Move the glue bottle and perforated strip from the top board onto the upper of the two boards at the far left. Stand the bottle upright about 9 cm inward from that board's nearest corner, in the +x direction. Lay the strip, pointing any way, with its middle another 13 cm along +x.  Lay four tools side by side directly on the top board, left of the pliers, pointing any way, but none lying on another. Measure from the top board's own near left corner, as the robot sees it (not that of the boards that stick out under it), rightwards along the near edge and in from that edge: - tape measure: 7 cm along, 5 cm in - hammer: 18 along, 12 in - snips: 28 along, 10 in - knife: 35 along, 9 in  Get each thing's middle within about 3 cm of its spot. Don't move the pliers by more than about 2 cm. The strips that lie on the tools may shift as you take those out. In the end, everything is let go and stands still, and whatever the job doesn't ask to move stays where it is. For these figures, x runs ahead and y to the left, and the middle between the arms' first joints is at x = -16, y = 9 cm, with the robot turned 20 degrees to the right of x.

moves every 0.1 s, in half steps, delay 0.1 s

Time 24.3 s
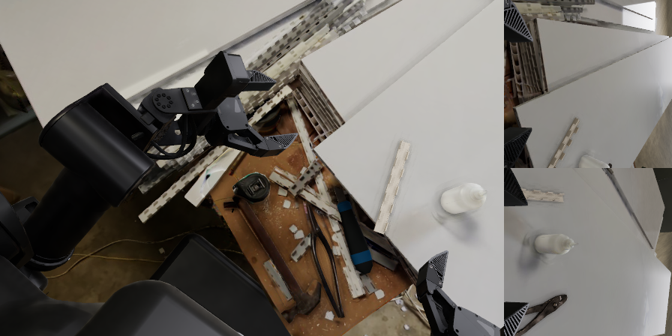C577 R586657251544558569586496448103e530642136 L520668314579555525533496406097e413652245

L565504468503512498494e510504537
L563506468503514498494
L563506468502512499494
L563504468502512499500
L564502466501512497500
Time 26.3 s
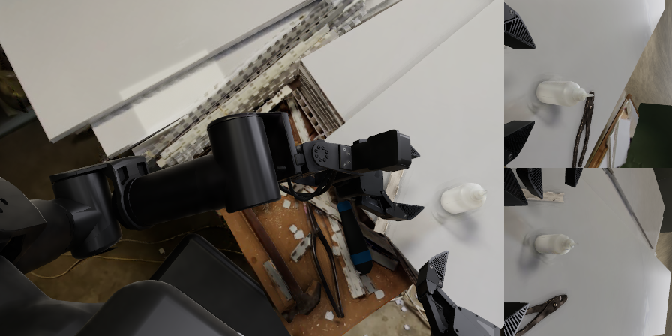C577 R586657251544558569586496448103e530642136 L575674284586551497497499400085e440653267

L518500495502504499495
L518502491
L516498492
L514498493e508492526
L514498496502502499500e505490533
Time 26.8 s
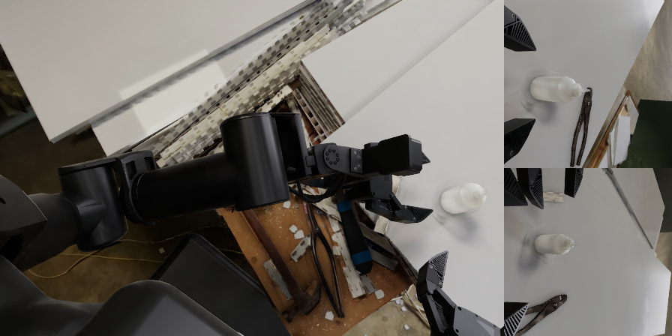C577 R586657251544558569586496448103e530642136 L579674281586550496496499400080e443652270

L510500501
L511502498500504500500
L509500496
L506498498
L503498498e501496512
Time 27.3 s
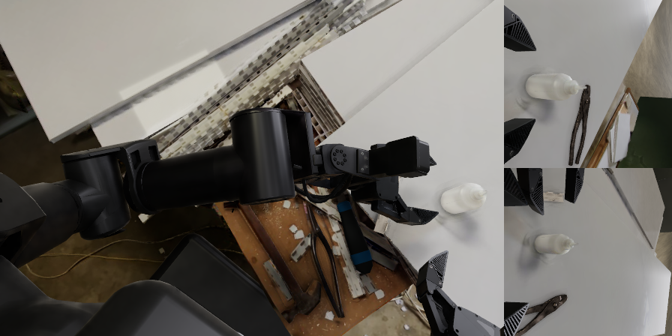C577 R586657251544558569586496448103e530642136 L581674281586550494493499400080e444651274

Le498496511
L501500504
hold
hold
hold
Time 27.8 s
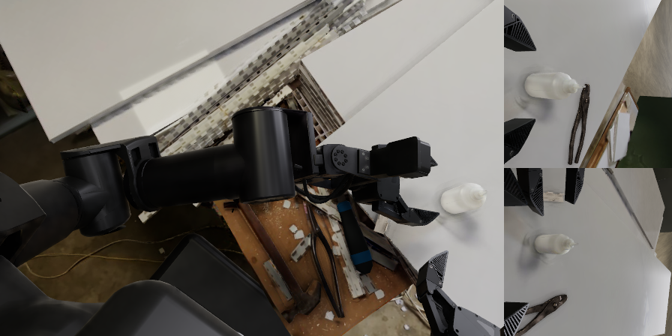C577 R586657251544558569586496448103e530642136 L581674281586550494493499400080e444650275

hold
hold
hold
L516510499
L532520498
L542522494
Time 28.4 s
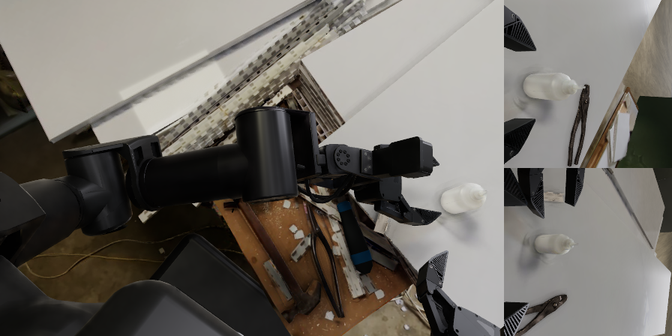C577 R586657251544558569586496448103e530642136 L583676281586550494493499400080e445650275

L544522494
L545522496502500499500e536486514
L545522496e537484519
L526512499
L525510498
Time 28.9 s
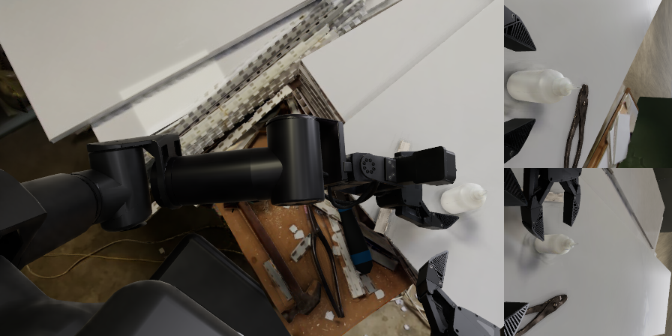C577 R586657251544558569586496448103e530642136 L593682280587550494493500400080e454648277

L528512495
L527514494e524486515
L517506496e516484523
L512506504
L514506503
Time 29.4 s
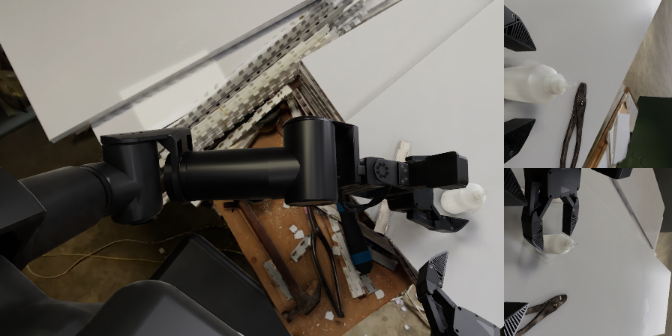C577 R586657251544558569586496448103e530642136 L599685279587550494493500400080e458645279

L515506497
L514504496e513488515
L512504497e512486521
L509506503
L509504503
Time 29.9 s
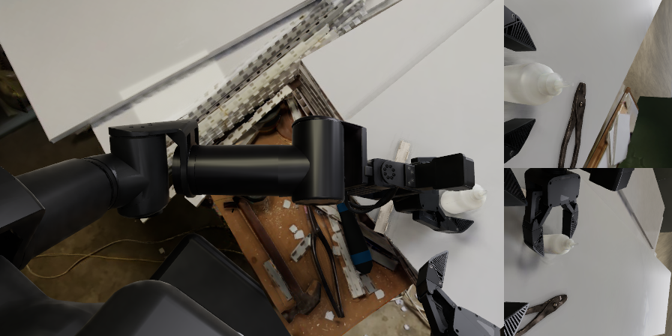C577 R586657251544558569586496448103e530642136 L602686279587550494493500400080e461643281

L506502498
L505498497500500500460
L503498498500500500460e503492512
L502500499501500502460e503492512
L499500503503500501471
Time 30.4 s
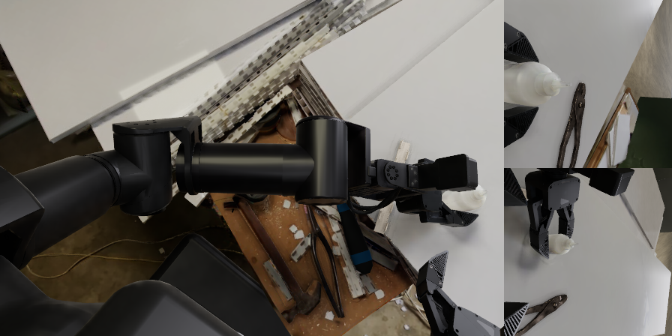C577 R586657251544558569586496448103e530642136 L603687279587550494494499400050e462642282

L498500501502500499480
L499500498500500500480
L499502498498500501480
hold
hold
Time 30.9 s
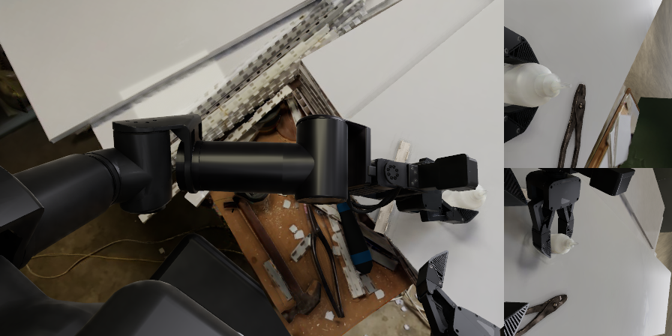C577 R586657251544558569586496448103e530642136 L603687279586550494494500400046e462642282

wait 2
L500468500
L500436500
L474418515502492496490
L445426530502486496490
L425468529499484498490
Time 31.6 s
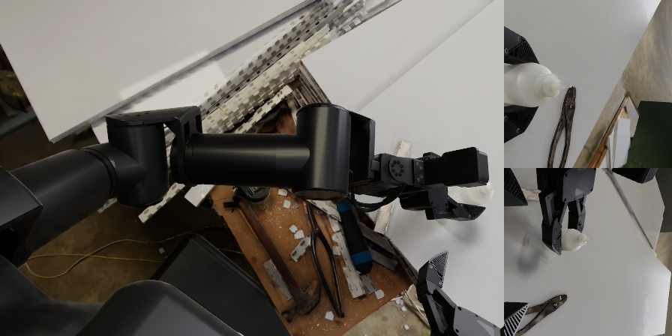C577 R586657251544558569586496448103e530642136 L599676280586551498497501400046e459642285

L427494527499484498490
L428508522497486499490e430514504
L428508522497486499490e432512502
L430504528500484500490
L429504524500484500490
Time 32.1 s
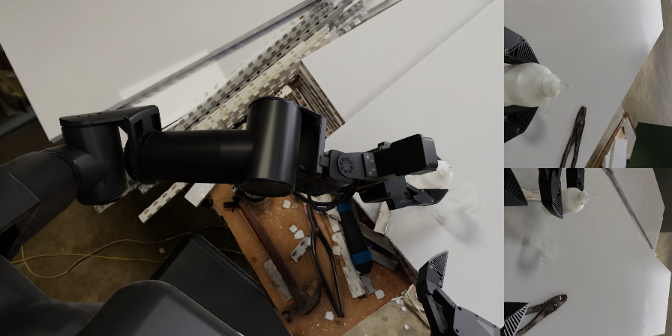C577 R586657251544558569586496448103e530642136 L581674288586550510511501401046e443645285

L431504522500486500490
L429506524497486499490
L429506524497484499490
L427506525500484500490
L428504522500486500490
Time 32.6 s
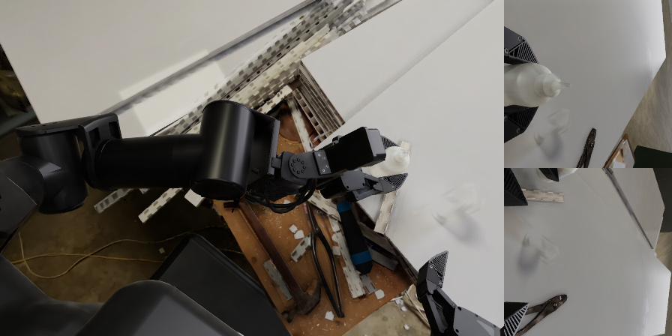C577 R586657251544558569586496448103e530642136 L564675294584550521524501403046e427647282

L429504524499486498490e436504466
L429506524499484498490e436502459
L427510520497484499490
L427508520498484501490
L426508523498484501490
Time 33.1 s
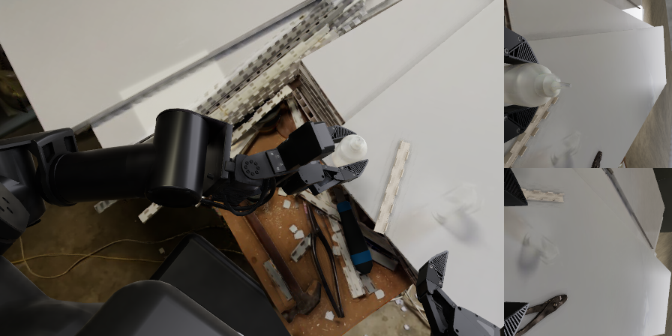C577 R586657251544558569586496448103e530642136 L547675300581550532537501407046e411646276

L427508520498484501490
L427510520500484500490
L427508517500486500490
L424512520498486501490e442478460
L427510520498484501490e445478457
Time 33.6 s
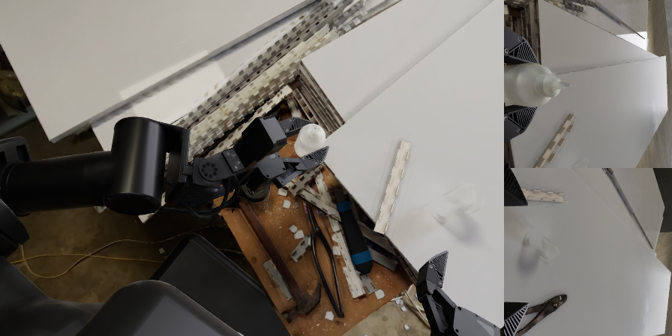C577 R586657251544558569586496448103e530642136 L529677306576550543549501413046e396641270

L426510519498484501490
L425510517500484500490
L425512517500484500490
L425514514498486501490
L425512517498486501490
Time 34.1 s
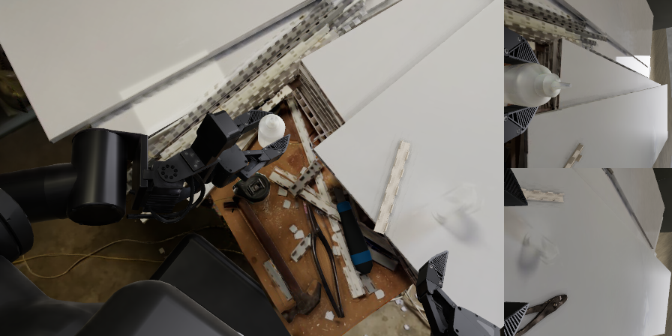C577 R586657251544558569586496448103e530642136 L512679312569549553561500420046e384634262

L425512517498484501490e462468454
L424514515498484501490e465470449
L424512515500484500490
L425514514501484502490
L425518514498484501490
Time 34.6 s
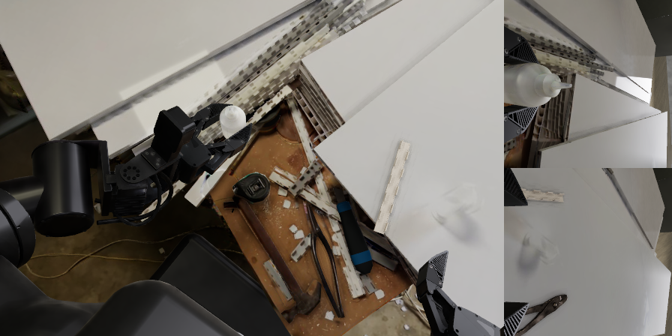C577 R586657251544558569586496448103e530642136 L494681317562549562571500429046e375625253

L424516515498484501490
L424516515498484501490
L424516515498484501490e485472450
L424514515498484501490e489474447
L422514516499484503490
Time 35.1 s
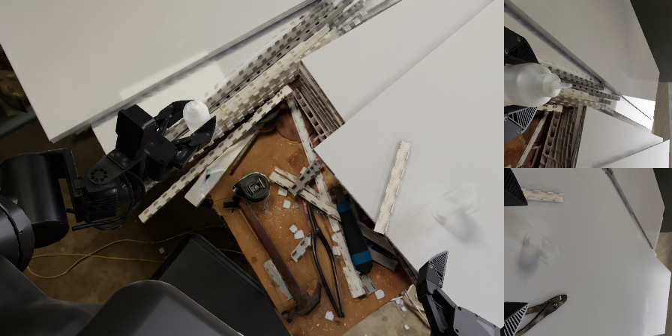C577 R586657251544558569586496448103e530642136 L476684321553549569579500439046e370618245

L424514515501484502490
L424514515500484500490
L424514515498484501490
L422512516498484501490e502482456
L424512515500484500490e505486453
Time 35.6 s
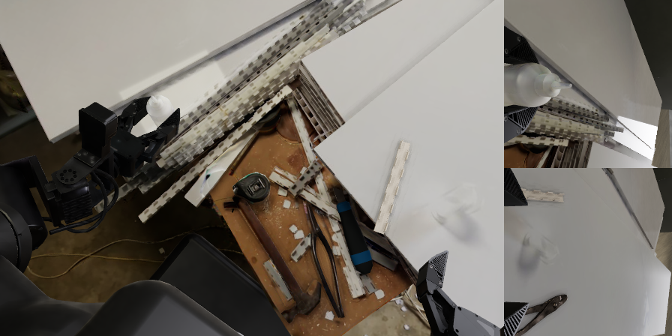C577 R586657251544558569586496448103e530642136 L459687325543550575587500450046e368613236

L422512516501482502490
L424512515501484502490
L425510517500484500490
L425512517500484500490
L425510517501484502490e511498466
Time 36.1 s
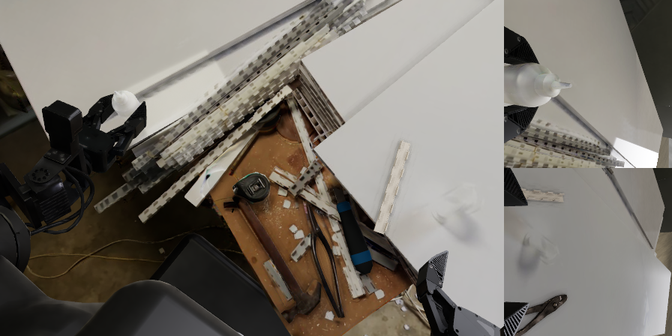C577 R586657251544558569586496448103e530642136 L442690329533550580592500462046e369610228

L423510518501484502490e513500465
L423510518500484500490
L425508517500484500490
L424508515501484502490
L425508517501484502490
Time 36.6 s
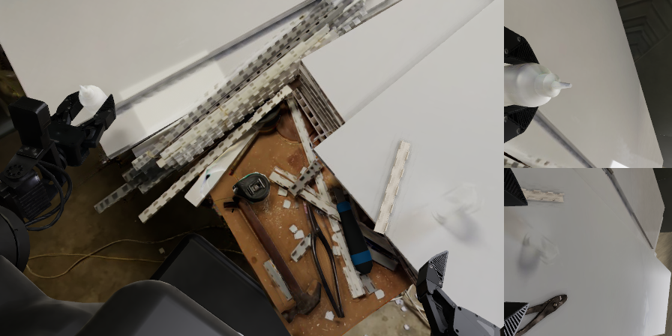C577 R586657251544558569586496448103e530642136 L423693333521550584597500476046e371610222

L425510517500484500490
L426510519502484499490
L433508519503486501490e509512489
L457502515503490501490
L469508511503494501490
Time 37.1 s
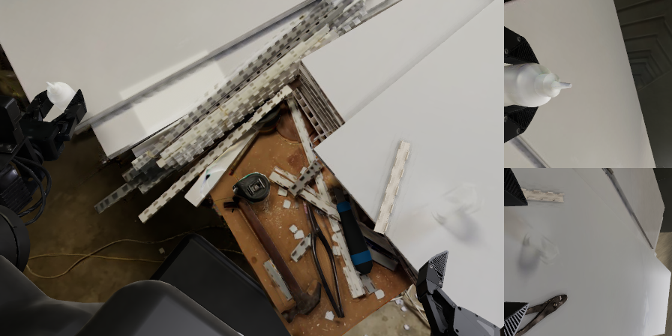C577 R586657251544558569586496448103e530642136 L406697337510550586599500488046e372611220

L472516509502494499490
L474518508500494500490
L482512509
L486510507502496499490
L487506506
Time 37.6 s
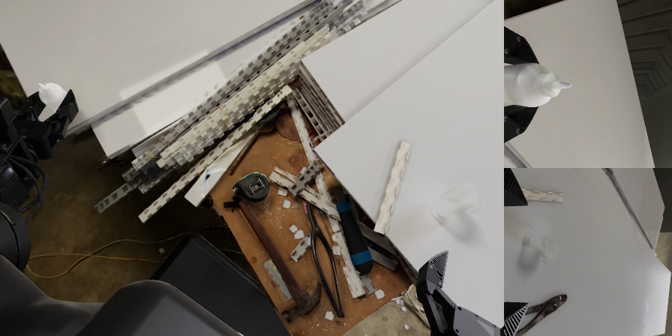C577 R586657251544558569586496448103e530642136 L400701338507551586600500492046e374614221

L493502504e497500509
L498504504e495500511
L501508502
L500510500
L502508503
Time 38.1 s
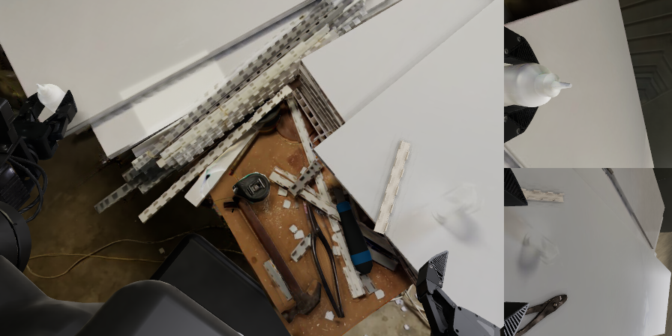C577 R586657251544558569586496448103e530642136 L398703339506551586600500493046e374615222

L499504503
L501500502
hold
L501496502
L499496503
L499496503
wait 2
L501504502
L501508502
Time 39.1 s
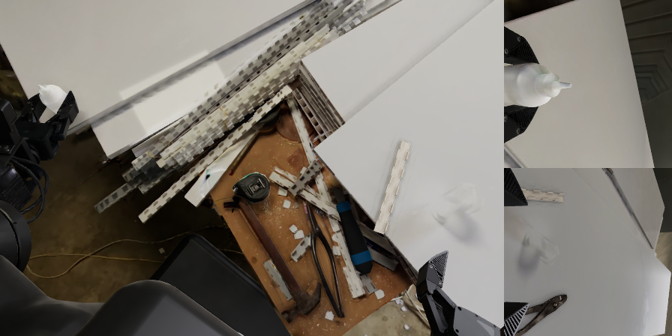C577 R586657251544558569586496448103e530642136 L398704339506550586600500493046e374616222

L500508500
L502510499
L502512499
L502510499
L502508499
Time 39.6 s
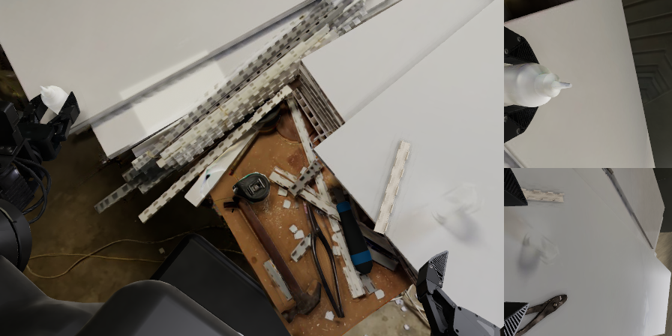C577 R586657251544558569586496448103e530642136 L398706339506550587600500493046e375618223

L502512499
L501512497
L500500500
L500500500
hold
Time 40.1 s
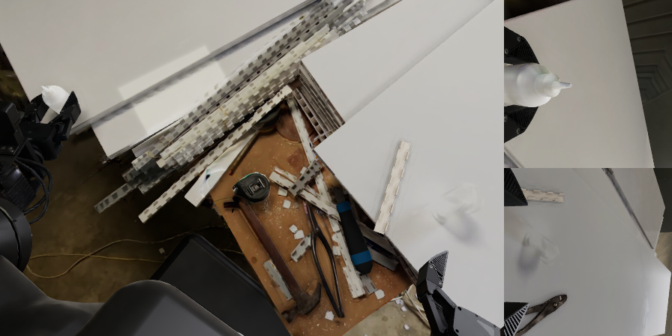C577 R586657251544558569586496448103e530642136 L398707340506549587600500493046e376619223

L498506497
L498506497
L498506497500500500535
L498506497500500500535
L499504496500500500530
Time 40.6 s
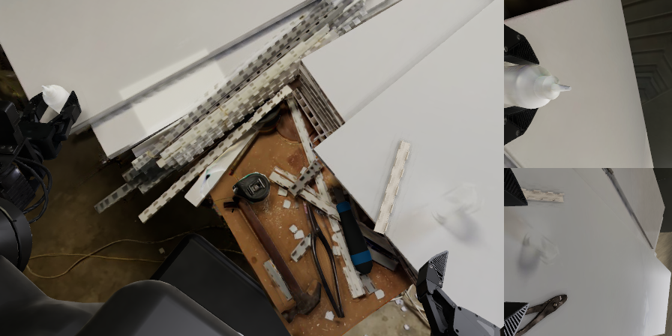C577 R586657251544558569586496448103e530642136 L398707340506549587600500493059e376619223

L502500499500500500513
hold
hold
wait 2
L500474486
L497448471
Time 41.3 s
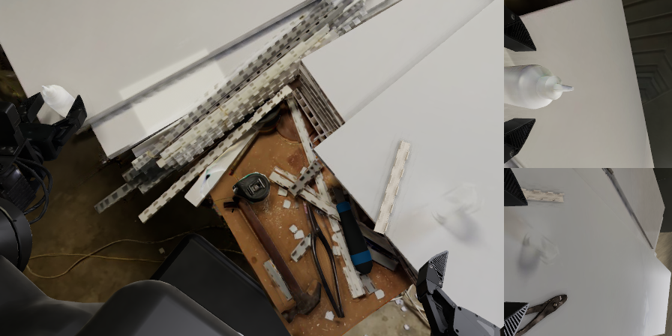C577 R586657251544558569586496448103e530642136 L399706339506549587600500493080e375617222

L490422453
L488410443
L517422443494504502500
L543440445488506501500
L563468460487508499500
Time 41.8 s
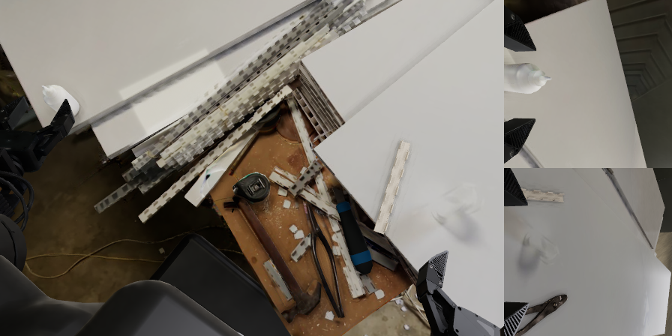C577 R586657251544558569586496448103e530642136 L402688329508551586600499492080e371601214

L566490473488508501500e483472518
L569498480489508498500e483488526
L571500481489510498500
L571500481489510498500
L571498484491510497500
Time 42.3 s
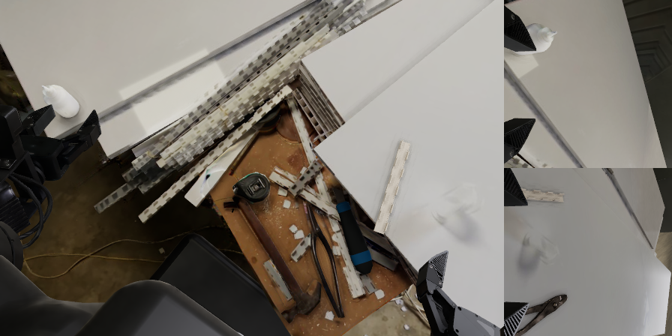C577 R586657251544558569586496448103e530642136 L418685322513559580599497486080e368595217

L572496485491508497500
L575496483489508498500
L575496486491510497500e500526514
L575496486491510497500e503532515
L573494487489508495500
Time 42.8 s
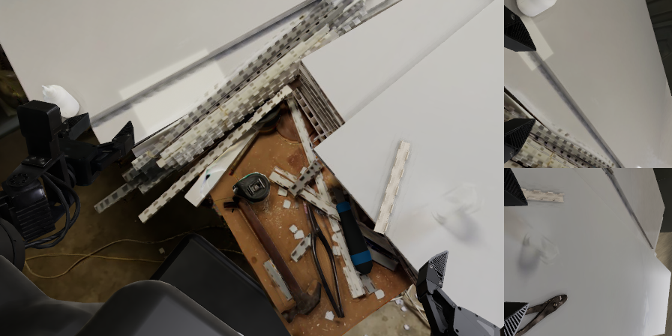C577 R586657251544558569586496448103e530642136 L435686317519567572598494479080e367599223

L575492490492508496500
L574492489492508496500
L579494485489510495500
L574492489492510496500
L575492490493510497500
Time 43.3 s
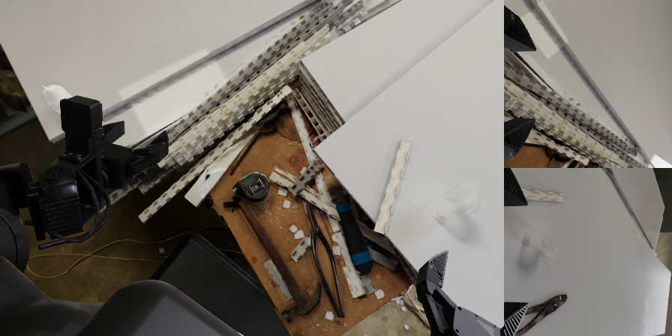C577 R586657251544558569586496448103e530642136 L452686312525573563596490474080e367608230

L579494488491508497500
L578490491492508496500
L578490494494510494500
L578492491492510496500
L574492491492508496500e544566533
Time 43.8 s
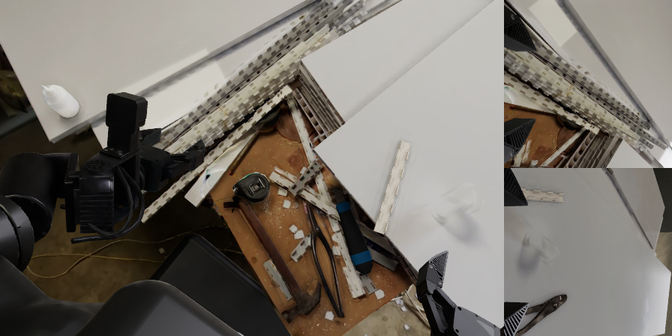C577 R586657251544558569586496448103e530642136 L470686308531578554594486468080e373622240

L577490492492508496500e553568532
L577492492491506497500
L575492493493506497500
L578492494493506497500
L579492488492506498500
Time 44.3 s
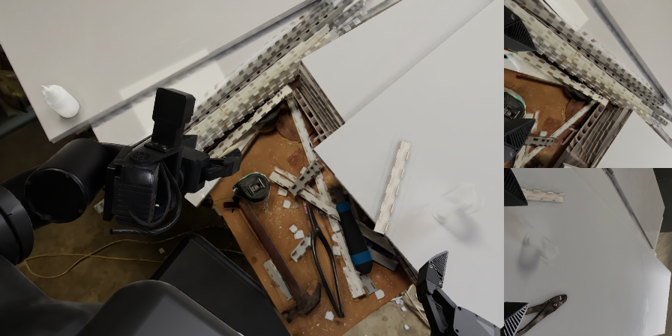C577 R586657251544558569586496448103e530642136 L487686303534583545592482464080e386637249

L577490492493504497500
L578492491492504498500
L578494486490506499500
L575490490492506498500e583536516
L575490490493504500500e585532515
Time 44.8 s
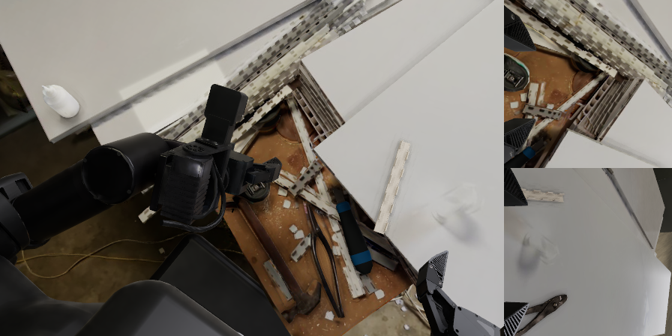C577 R586657251544558569586496448103e530642136 L504685299535587536590480461080e404648257

L578492486491502501500
L576492485493502500500
L576492488493502500494
L570494489494504506494e536408743
L559496506501506512495e563408698
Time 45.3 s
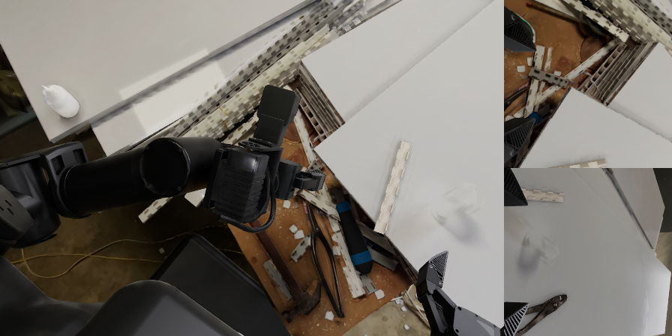C577 R586657251544558569586496448103e530642136 L523685292536590525589475463078e419648274

L564492513502504511491e589422636
L574486510500502507493
L575484500498502504495
L576486495498500504491
L576490488494500506493
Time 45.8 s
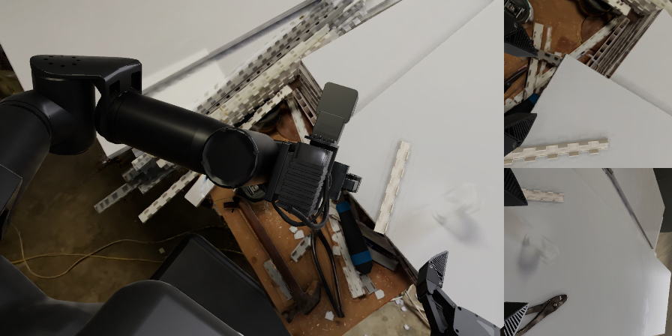C577 R586657251544558569586496448103e530642136 L538685290528594521591481462068e438633302

L575488490496502505494
L574488491496500505491
L566492487494498506492
L560490489494498506494
L548492492496498505500e558462504
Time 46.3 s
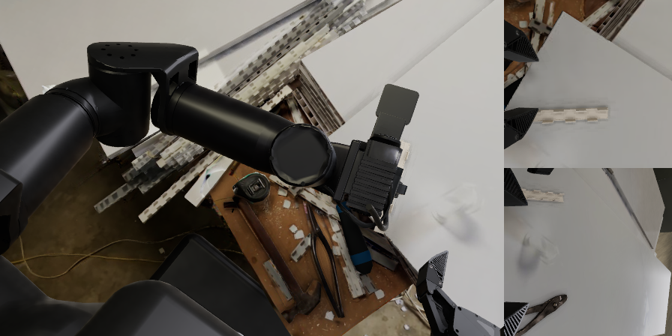C577 R586657251544558569586496448103e530642136 L555684286522596515592484463056e458627303

L538494496498500504495e548460506
L532492500501500502495
L526492499501498502500
L519498497499498503500e528470505
L516498499e525462512
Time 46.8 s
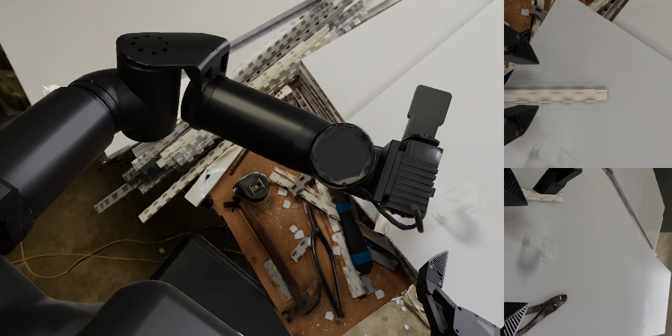C577 R586657251544558569586496448103e530642136 L563683284519597513593487465051e468621303

L516492506501500502500
L514494503
L514498500
L513498498498500501500e520464508
L509498499e519456514
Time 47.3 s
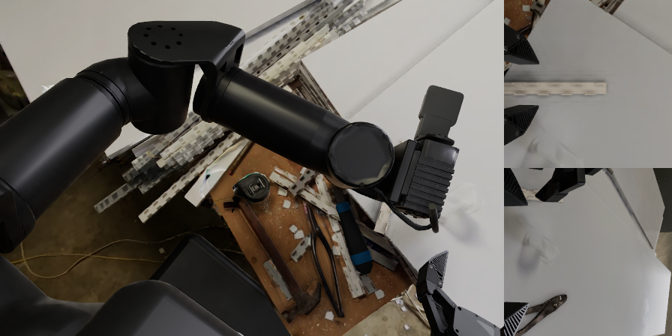C577 R586657251544558569586496448103e530642136 L566683283517598511593488465051e473616303

L506492513
L503494508
hold
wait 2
L507516507500498500495
L512534511500496500495
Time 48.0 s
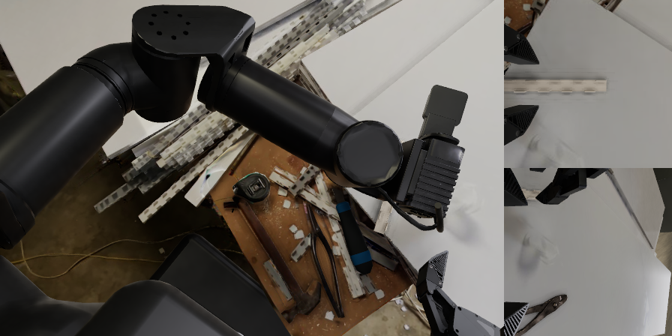C577 R586657251544558569586496448103e530642136 L567683284517598512593488465050e475611305

L507528507
L503528501e509490499
L504528502e510488501
L505526511
L504516507
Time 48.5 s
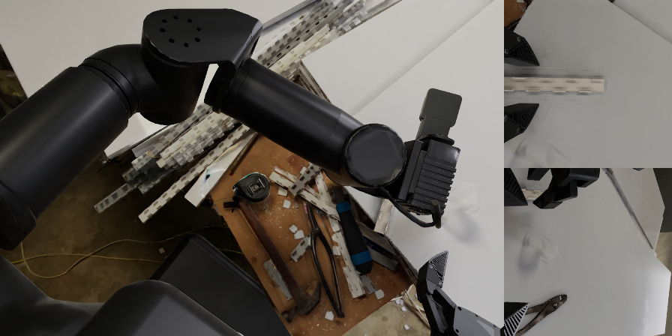C577 R586657251544558569586496448103e530642136 L569690286517598512593488467046e477611304

L503516501
L502516499
L499518498
L499516498e504494499
L499516498e506492501
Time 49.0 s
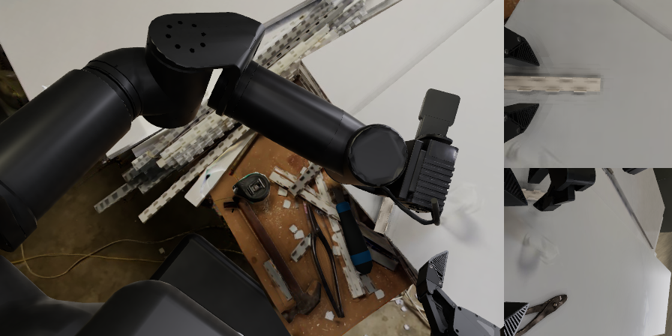C577 R586657251544558569586496448103e530642136 L570693287517598512593488467046e478611303

L502512503
L502508503
L500506500500498500460
L499504498500500500460
L499504498500500500464
